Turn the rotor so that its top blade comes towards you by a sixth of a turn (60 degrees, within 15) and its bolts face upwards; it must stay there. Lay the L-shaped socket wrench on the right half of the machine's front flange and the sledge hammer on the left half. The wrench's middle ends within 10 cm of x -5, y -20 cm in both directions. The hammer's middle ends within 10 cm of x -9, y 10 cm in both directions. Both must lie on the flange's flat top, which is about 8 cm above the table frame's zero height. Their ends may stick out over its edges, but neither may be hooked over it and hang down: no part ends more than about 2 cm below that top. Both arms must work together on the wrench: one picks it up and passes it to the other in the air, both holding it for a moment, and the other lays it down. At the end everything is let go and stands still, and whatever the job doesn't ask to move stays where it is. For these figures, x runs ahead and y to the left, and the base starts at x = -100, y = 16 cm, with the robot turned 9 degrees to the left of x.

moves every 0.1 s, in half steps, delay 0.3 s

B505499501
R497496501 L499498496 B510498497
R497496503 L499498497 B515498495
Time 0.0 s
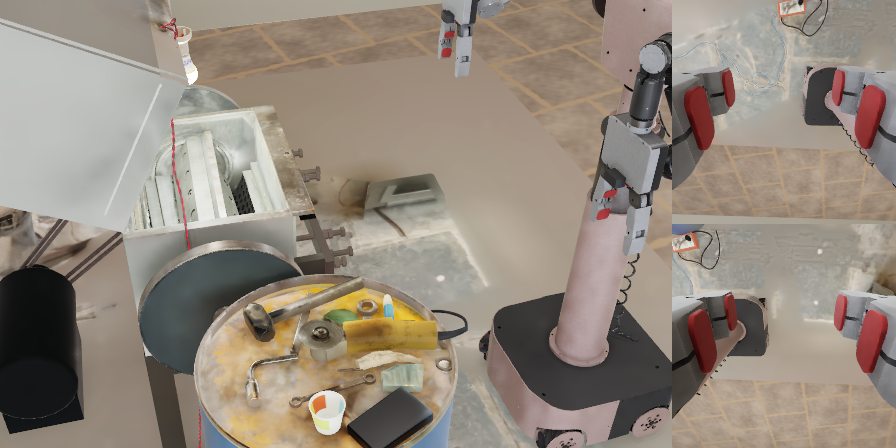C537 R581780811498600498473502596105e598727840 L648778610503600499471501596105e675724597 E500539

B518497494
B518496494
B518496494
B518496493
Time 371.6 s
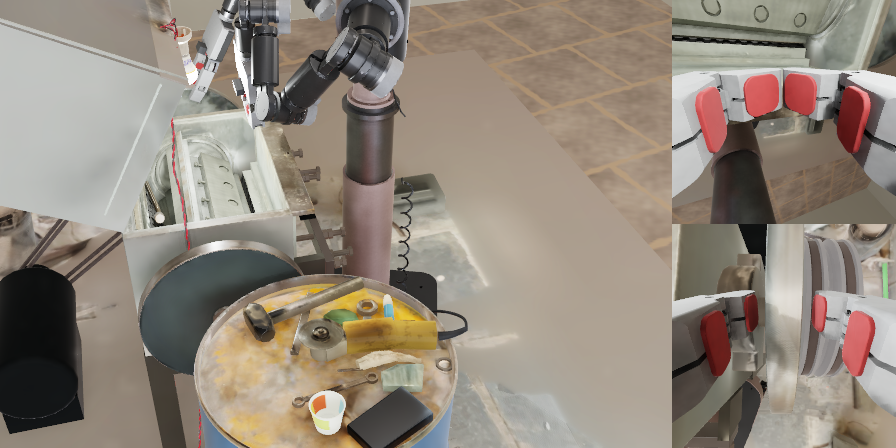C537 R382819840455589488474500597062e474751884 L437800766498594534472466590000e457749695 E524560

R494498500
R492498497
R492500497
R496500499499500497500
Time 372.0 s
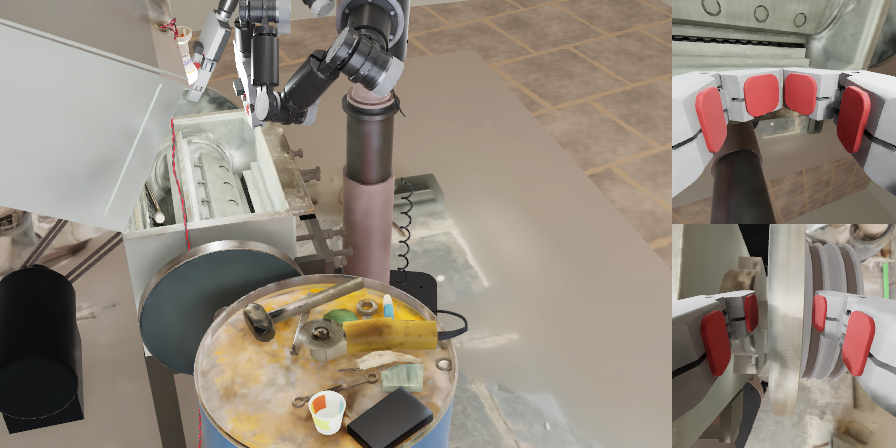C537 R380818839456589488474500597062e471748884 L437800766498594534472466590000e457749695 E524560

R498500499499500497490
R498498499500500500490
hold
hold
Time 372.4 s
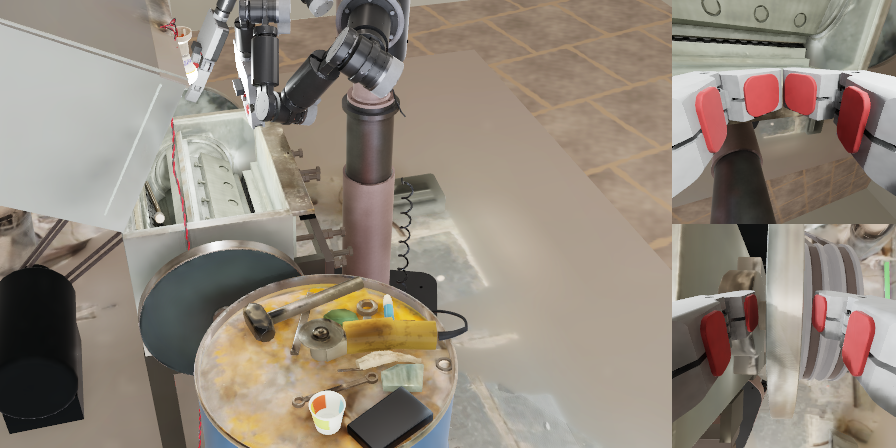C537 R379818839457589488474500597057e470746883 L437800766498594534472466590000e457749695 E524560

hold
hold
hold
hold
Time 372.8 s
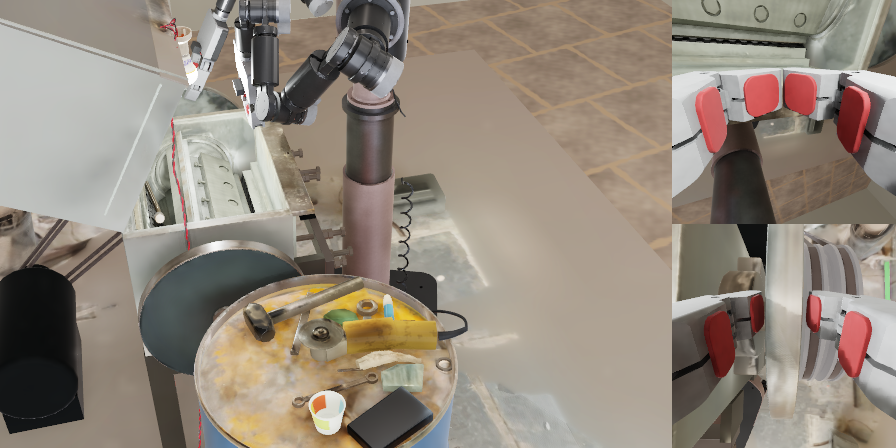C537 R379818839457589488474500597050e470746883 L437800766498594534472466590000e457749695 E524560

hold
hold
hold
R500502500500500500494
R500500500500500500494
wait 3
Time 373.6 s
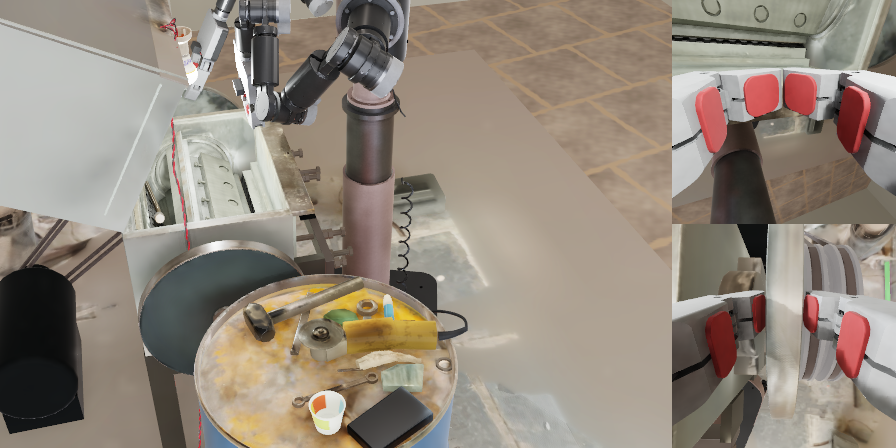C537 R379818839457589488474500597044e470746883 L437800766498594534472466590000e457749695 E524560

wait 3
R500502500500500500496
hold
R498500499500500500508
R500502500
R500502500500500500495
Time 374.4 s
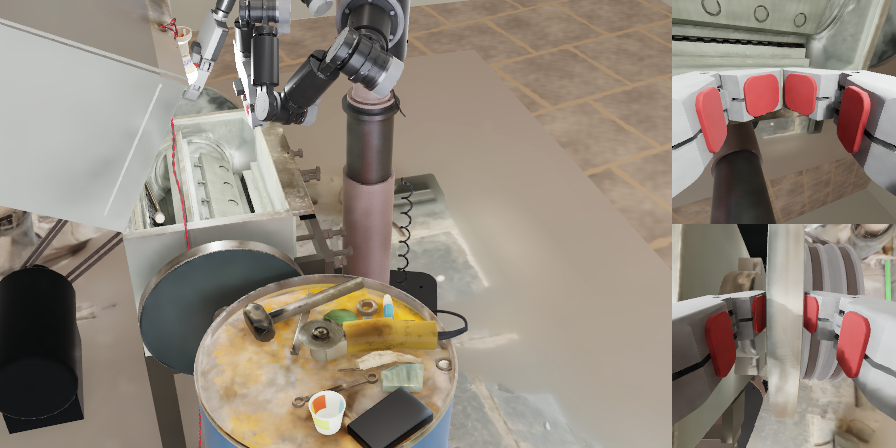C537 R379818838457589488474501597039e470746883 L437800766498594534472466590000e457749695 E524560

R497502501
R498504499502500501509
hold
R500502500500500500494
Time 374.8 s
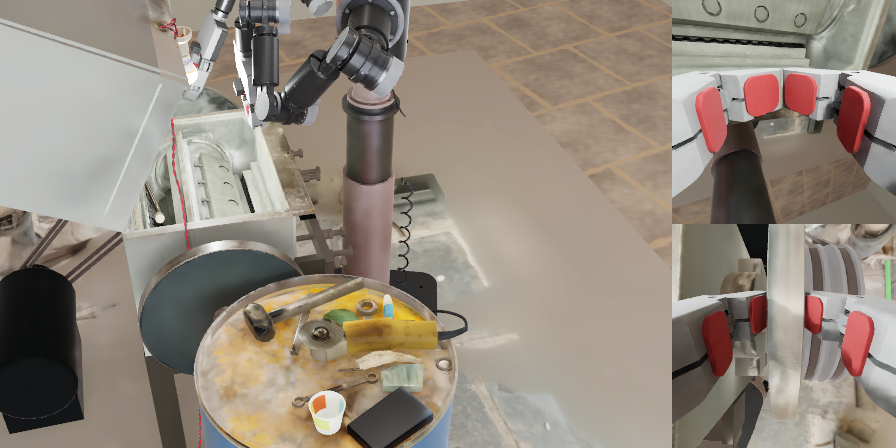C537 R378818838457589488474501597033e470746883 L437800765497594534472466590000e457749695 E524560

R500506500
R498506499500498500507
R497504501
R499504502500500500496
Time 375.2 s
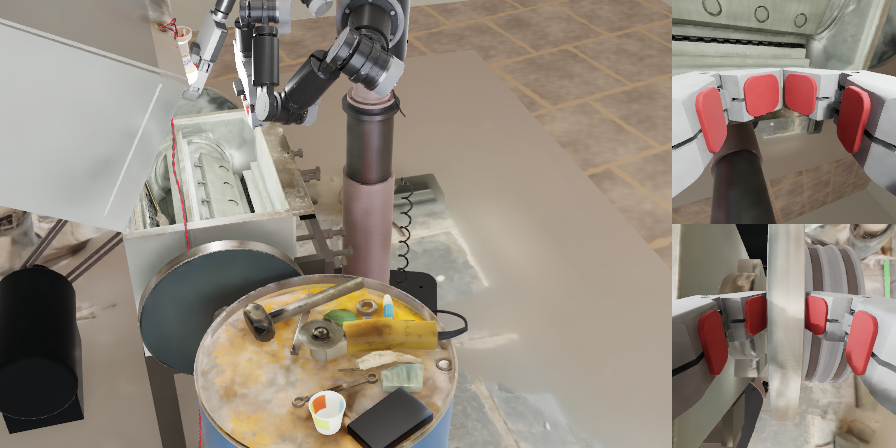C537 R378819838457589488475501597025e470746882 L437800765497594534472466590000e457749695 E524560

R500504500
R498504499502498501505
R499504502502498501508
R499502502500502500494
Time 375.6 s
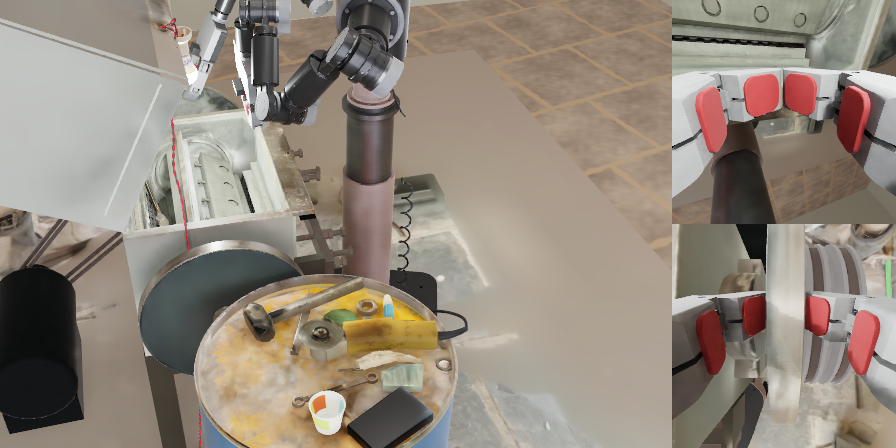C537 R378820838457589488475501597020e470746883 L437800765497594534472466590000e457749695 E524560

R498502499
R500504500
R499502502502498501506
R499502502502498501506
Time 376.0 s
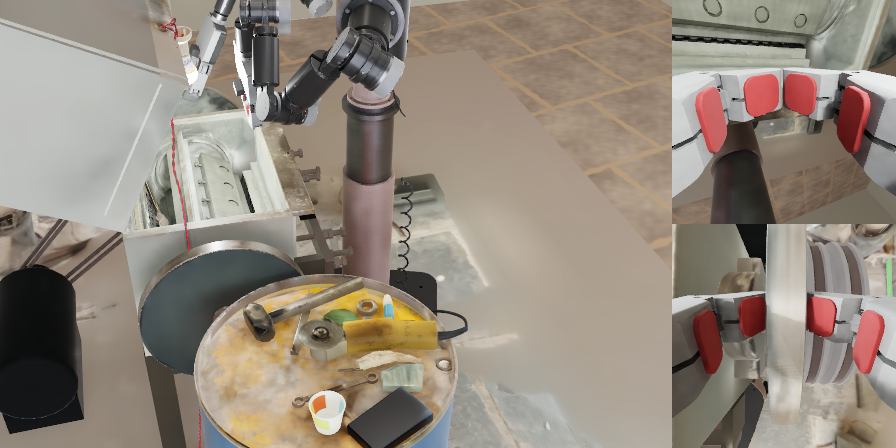C537 R378821838457590488476501597017e470747882 L437800765497594534471466590000e457749695 E524560

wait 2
R499500502502498501505
R499500502502498501505
R502500501
R504500501
R503500503
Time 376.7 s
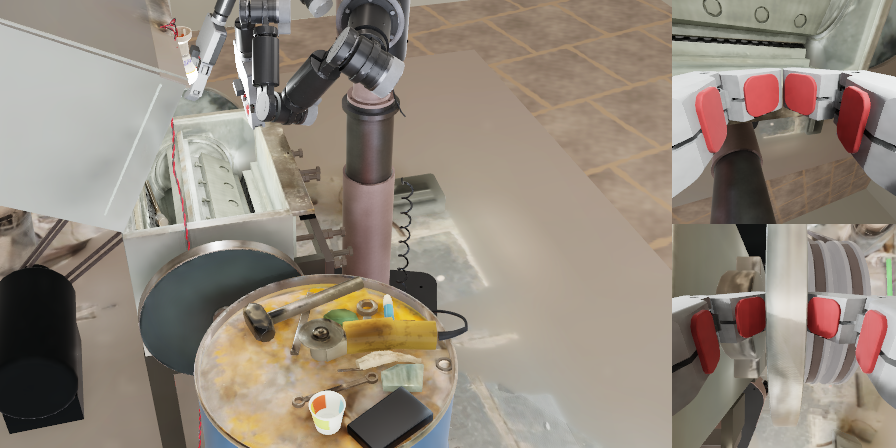C537 R378821838457590488475501597015e470747882 L437800765497594534472466590000e457749695 E524560

R506500502
R506502502499500502505
R508502503499500502505
R509502503
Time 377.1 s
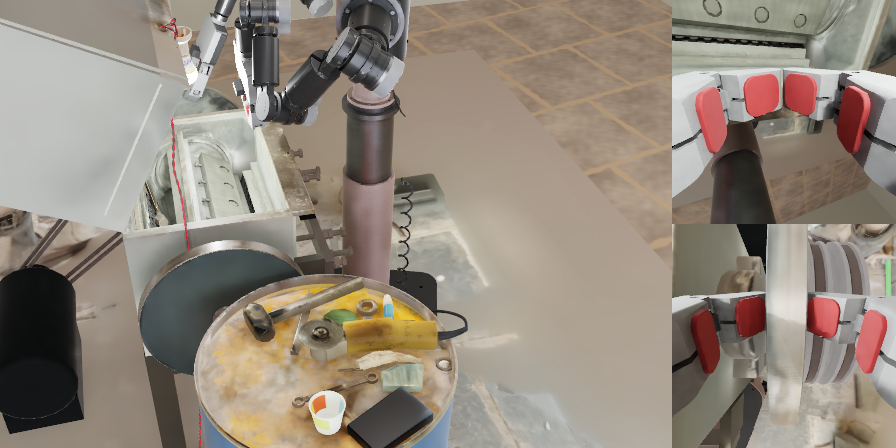C537 R378821838457589488475501597016e470747882 L437800765497594534472466590000e457749695 E524560

R509502503500500500505
R509502505500500500505
R511502506499500502505
R511502504499500502506
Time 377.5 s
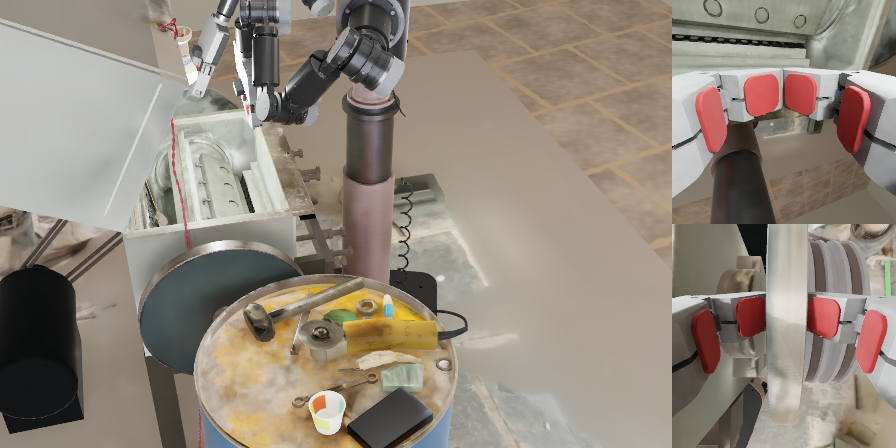C537 R379821838456589488475500597016e471749883 L437800765497594534471466590000e457749695 E524560

R511504504500500500506
R509502503
R509502505
R511502506
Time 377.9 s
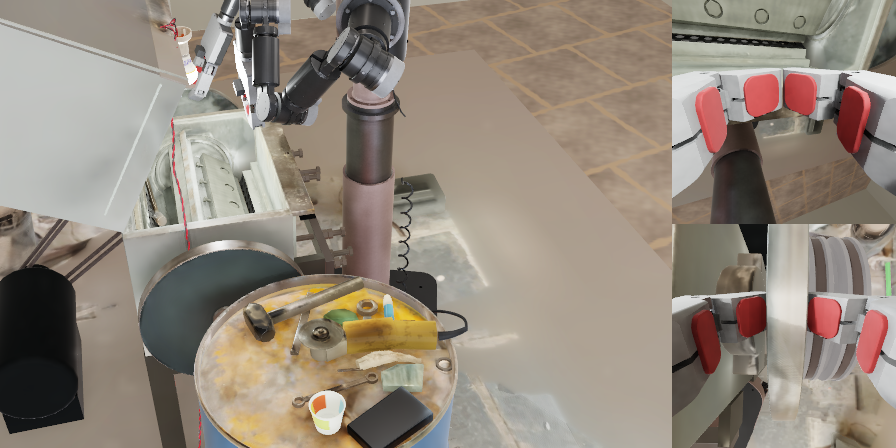C537 R381821839455589487474501597016e473751885 L437800765497594534471466590000e457749695 E524560

R511502504499502502500
R509504503499502502505
R511504504500500500505
R511504506500500500505
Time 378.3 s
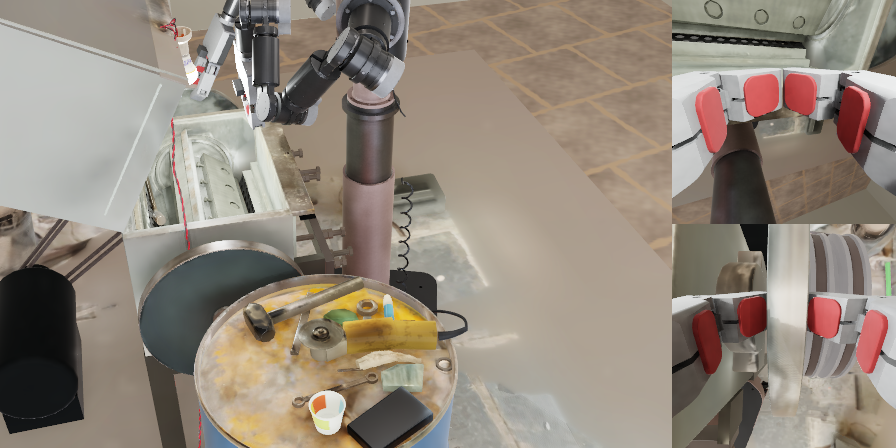C537 R383821839455588487474501597016e474752886 L437800765497594534471466590000e457749695 E524560

R509504505
R511504504499500502505
R511504504
R511504506
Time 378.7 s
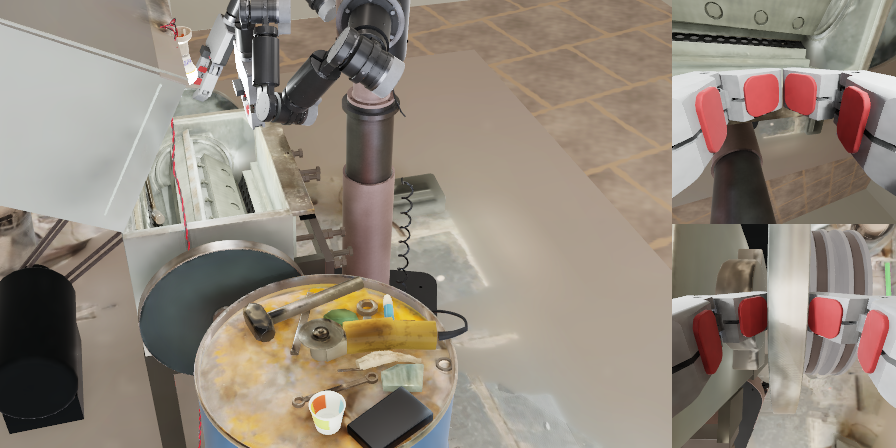C537 R384822839454588487474501597016e476753887 L437800765497594534471466590000e457749695 E524560

R507502505500502500505e509512493
R508502503e512512491
R510504501
R507504505
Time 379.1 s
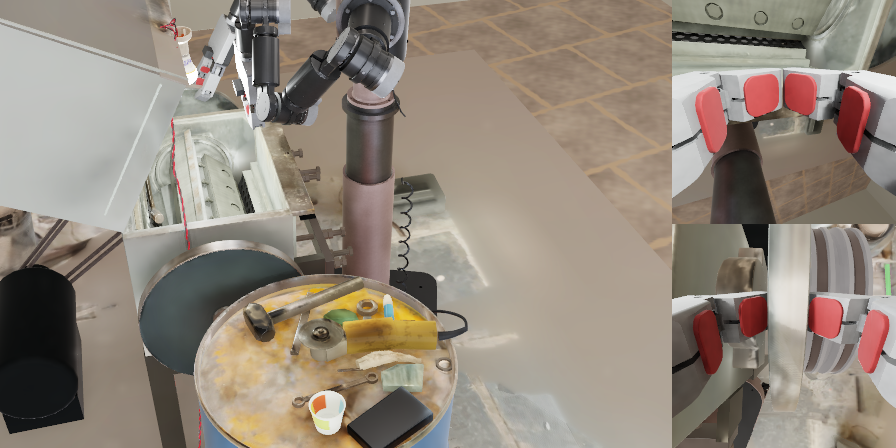C537 R386822840453587487474501597016e478755889 L437800765497594534471466590000e457749695 E524560

R505502504
R508502503
R508502503
R506502502
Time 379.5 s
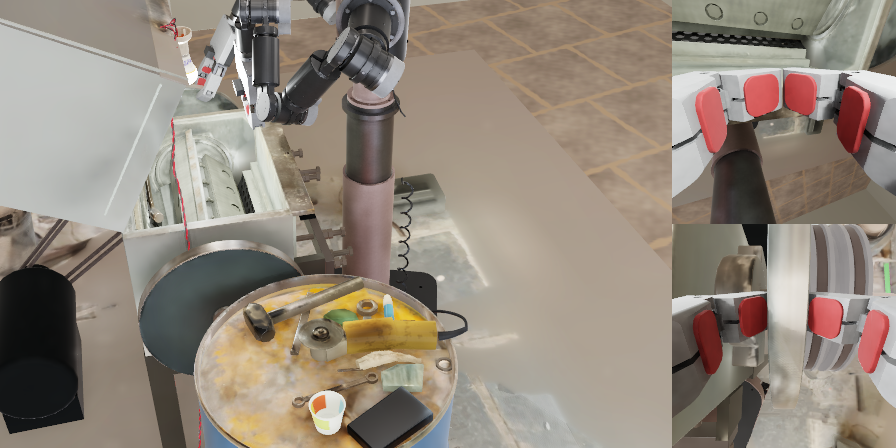C537 R387823840453587487474501597016e479757888 L437800765497594534471466590000e457749695 E524560

R505504504499500502500
R507502505
R507504505
R506504502
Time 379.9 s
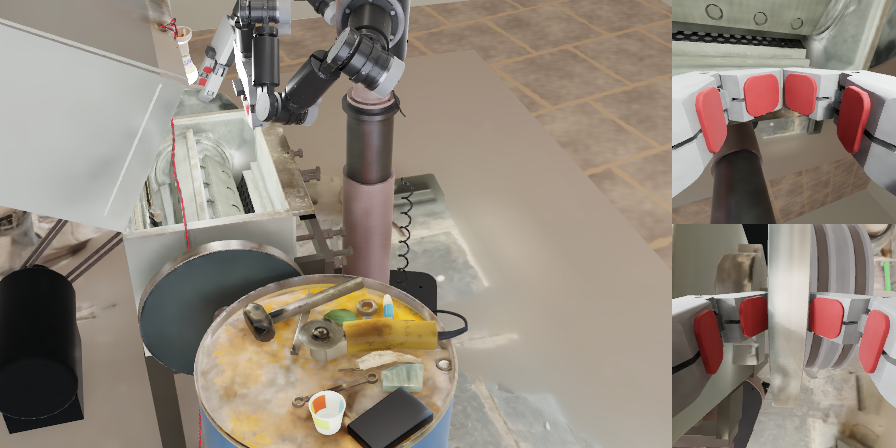C537 R388823840453587487474501597016e480757888 L437800765497594534471466590000e457749695 E524560

R508502503500502500505
R507502505
R508504503
R505504504
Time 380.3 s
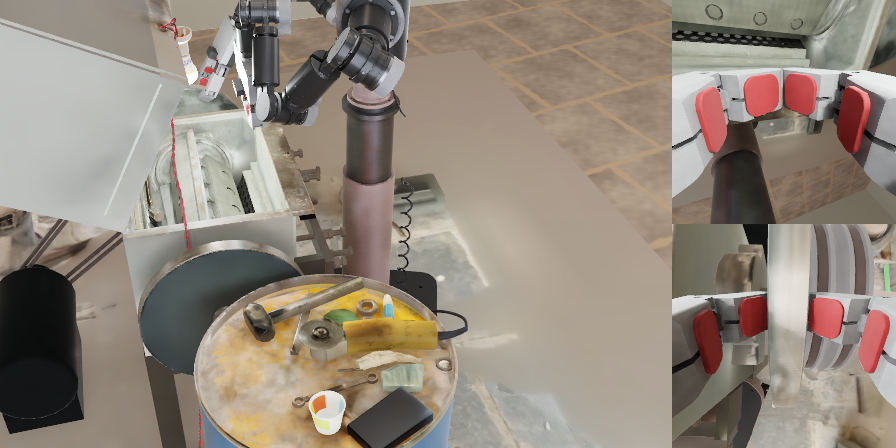C537 R388823840452587487474501597016e481758889 L437800765497594534471466590000e457749695 E524560

R505504504
R507502505e512510496
R505502504e510510495
R506504502
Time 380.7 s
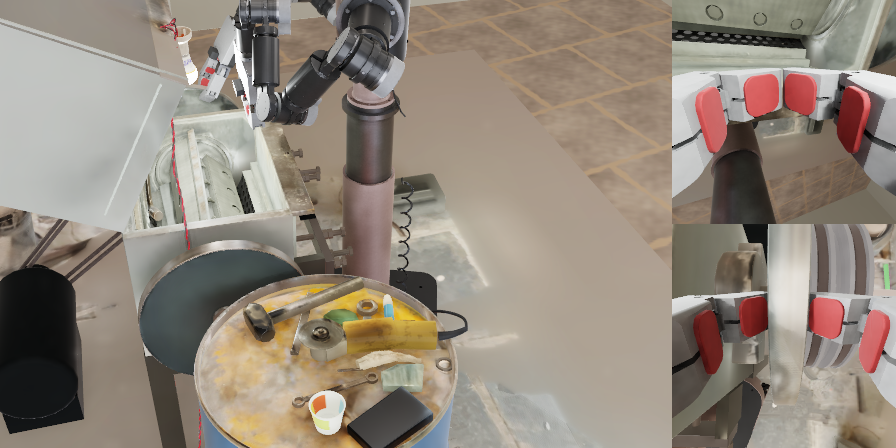C537 R389823841452587487474501597015e482759889 L437800765497594534471466590000e457749695 E524560

R506502502
hold
hold
hold
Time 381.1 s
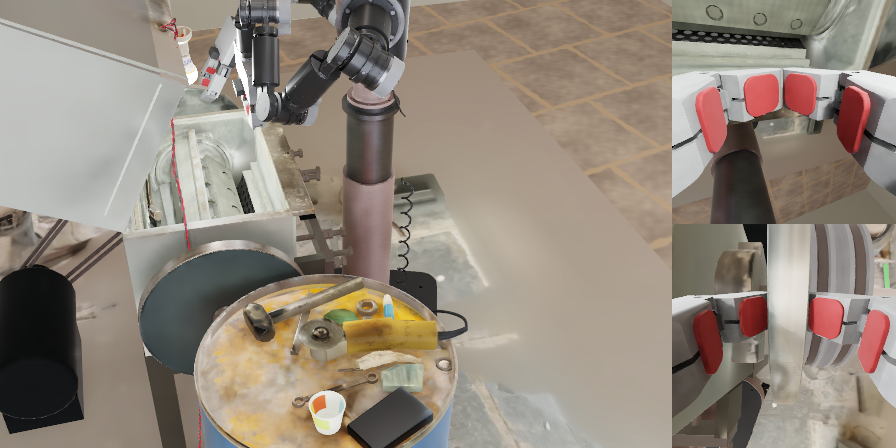C537 R390823841452587487474501597016e482760888 L437800765497594534471466590000e457749695 E524560

R501502503
hold
R503502503
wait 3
R505502504
R505502504
R506504502499500502500
R508504503
R511506504
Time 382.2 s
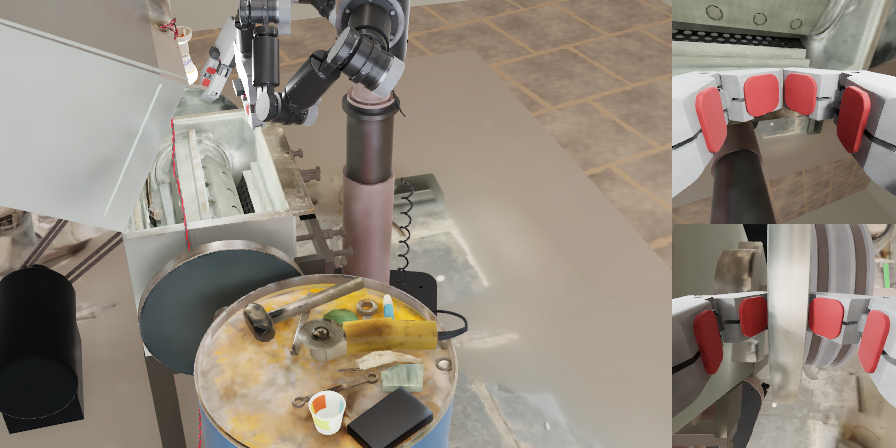C537 R390824841452587487474501597016e483760888 L437800765497594534471466590000e457749695 E524560

R511506504
R511506504
R511506506
R511506506
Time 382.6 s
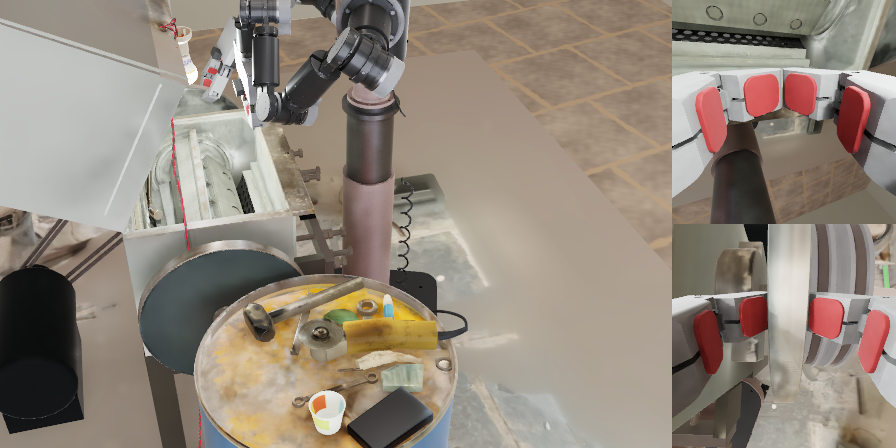C537 R391824841451586486474501597016e485761889 L437800765497594534471466590000e457749695 E524560

R511506504499502502500
R511506504
R511508504
R511508504
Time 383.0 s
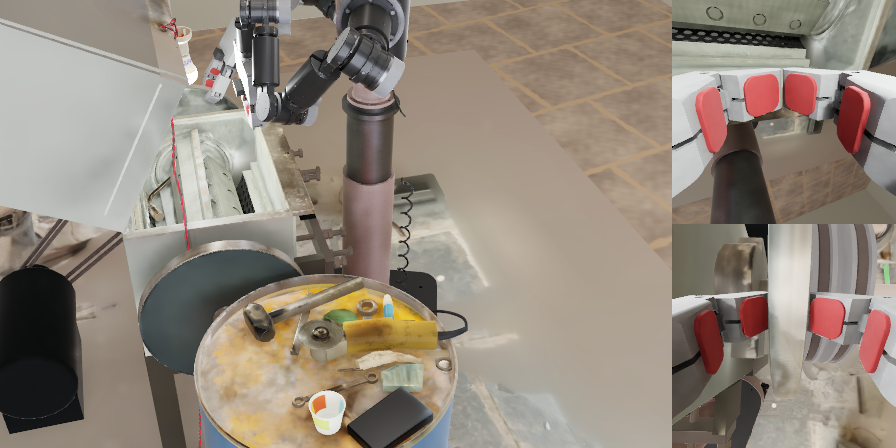C537 R393825841450586486474501597016e486762890 L437800765497594534471466590000e457749695 E524560

R511508506
R509506505
R511506504499500502500e520514498
R511508504e522514497
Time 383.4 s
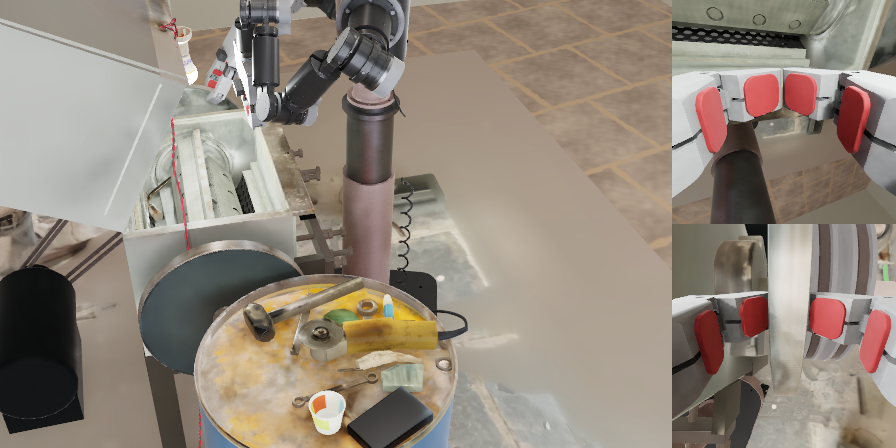C537 R394826842450585486474501597015e489764891 L437800765497594534471466590000e457749695 E524560

R511508504
R511508504
R511508504
R511508504499502502500
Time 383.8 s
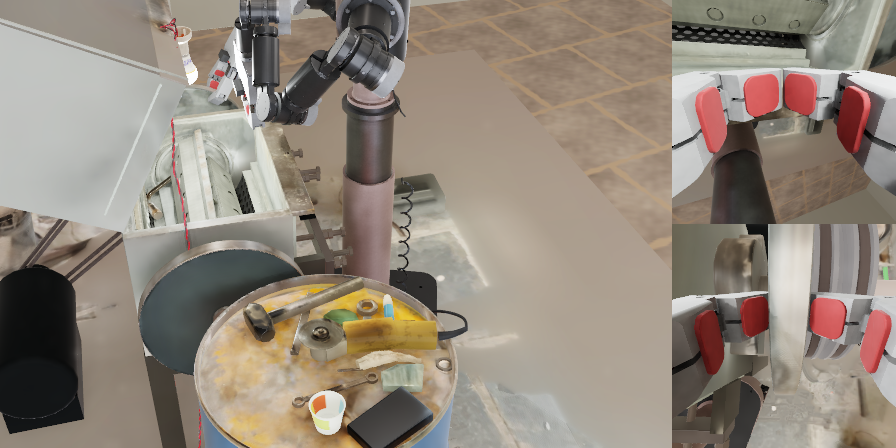C537 R396826842449585485474501596015e491766891 L437800765497594534471466590000e457749695 E524560

R511508504
R511510504
R509508505
R509506505
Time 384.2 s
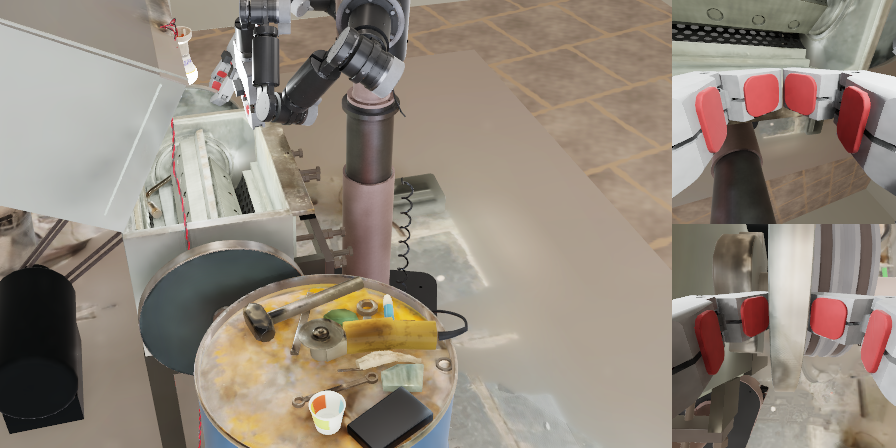C537 R397827843448584485474500596015e494767892 L437800765497594534471466590000e457749695 E524560

R508506503
R508506503
R507506505
R506506502
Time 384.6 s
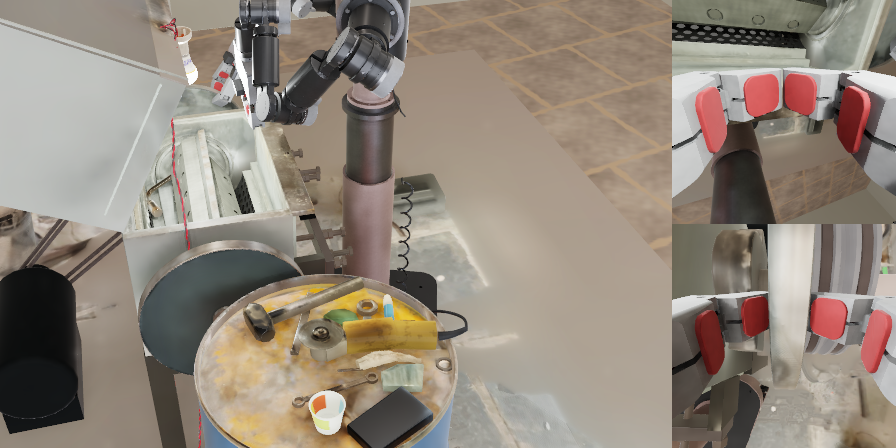C537 R398828843447584485474501597015e495768892 L437800765497594534471466590000e457749695 E524560

R506506502
R507506505
R507504505499502502500e515508499
R508506503e516508497
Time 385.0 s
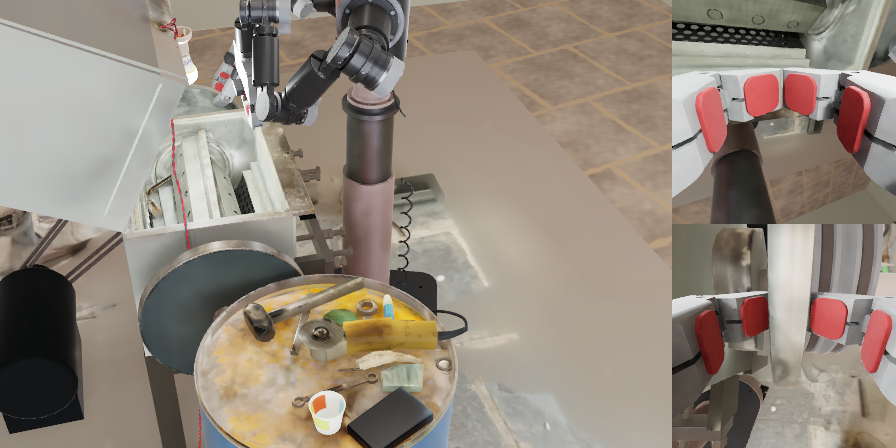C537 R399829843447584485474500597015e496768892 L437800765497594534471466590000e457749695 E524560

R509508503
R508506503
R508506503
R508506503
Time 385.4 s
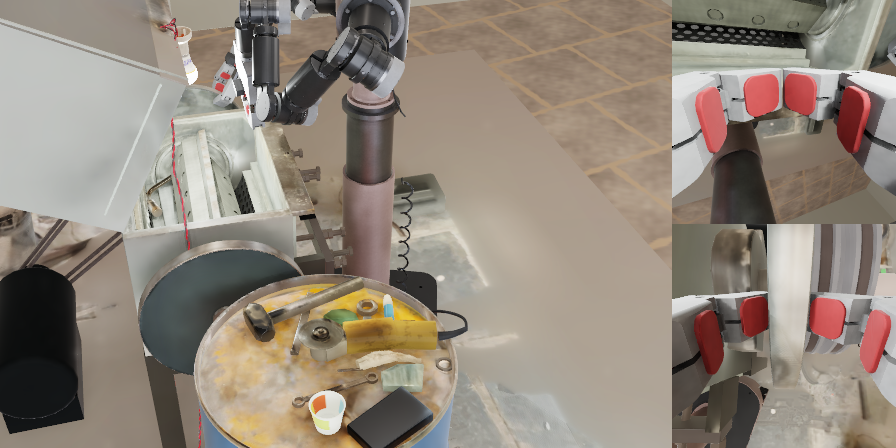C537 R399829843446583485474500597015e498769892 L437800765497594534471466590000e457749695 E524560

R508508503
R508508503
R507506505
R505504504
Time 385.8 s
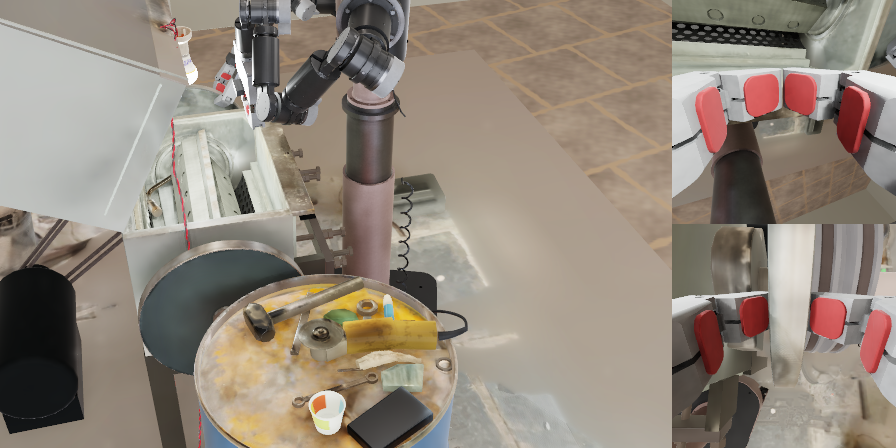C537 R400829843446583485474500597015e499769892 L437800765497594534471466590000e457749695 E524560

R506504502
R506504502
R505504504
R503504503
R504504501
R506502502
R506502502
R504504501
R503504503
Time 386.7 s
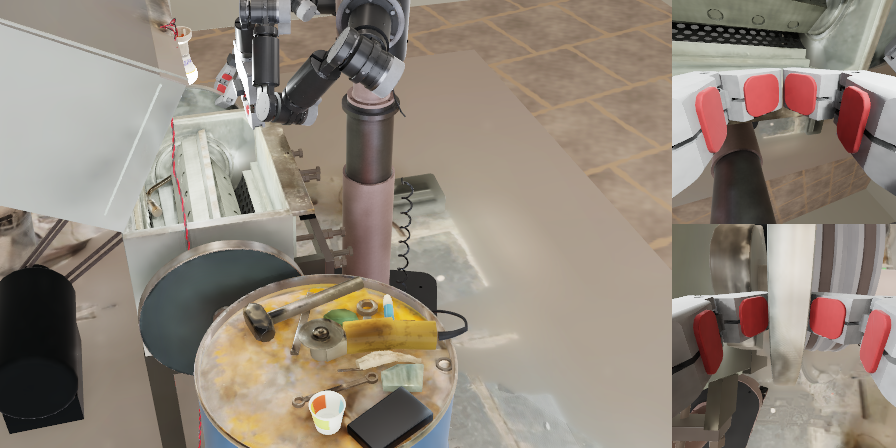C537 R400830844446583485474500597015e499770893 L437800765497594534471466590000e457749695 E524560

R504504501 L501500496
R506504502 L502500494
R507504505 L505498487
R508506503 L507498479
R508508503497502501500 L510498478
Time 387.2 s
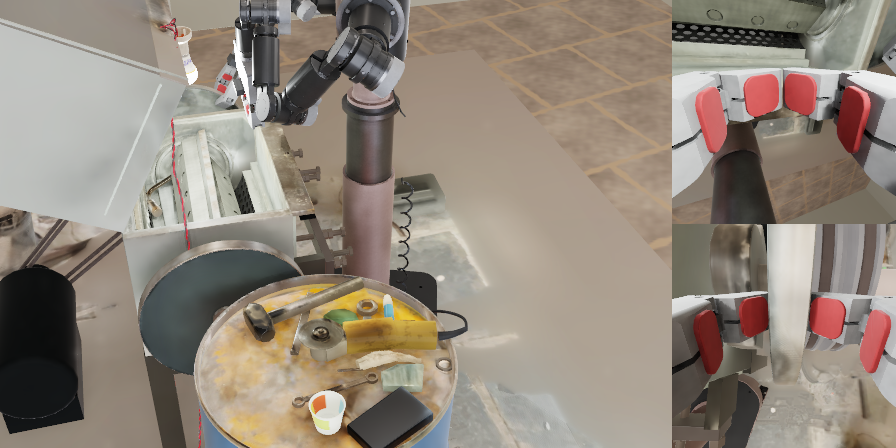C537 R401830844446583485474500597015e499770893 L437800765497594535472466590000e457749694 E524560

R509508503 L510496478
R513512505 L508496477
R511510506 L508498477
R511510504 L509498475
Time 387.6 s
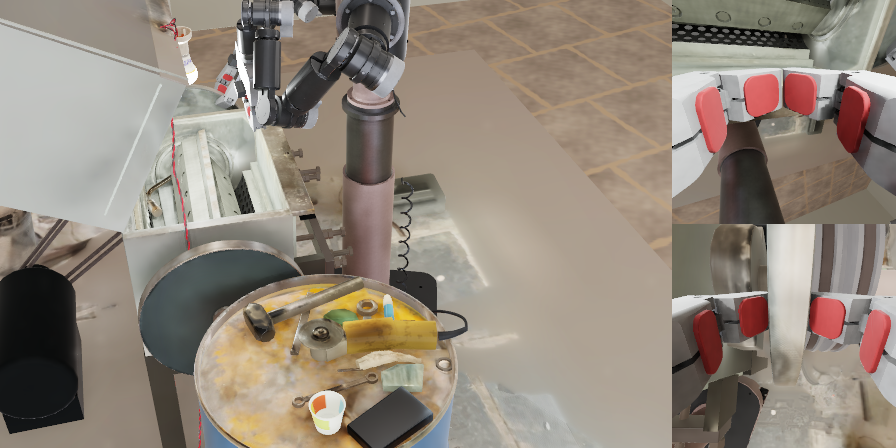C537 R401831844445582485474501597015e501770893 L439799760497594535472466590000e458751692 E524560

R513512505500500500500 L509498475
R513514505 L508498477
R513514505 L508496477
R513512505 L508496477e508510503
